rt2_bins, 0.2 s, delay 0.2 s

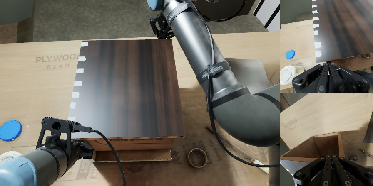R 699 -102 326, -20 29 -93, -26 -94 -24, 0. L 306 184 319, 48 -9 -87, -23 -97 -3, 1. Camera 124 16 902, 51 -4 -86, -7 -100 0

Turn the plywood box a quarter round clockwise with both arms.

0 127 126 128 128 130 126 255 130 130 128 128 129 126 254
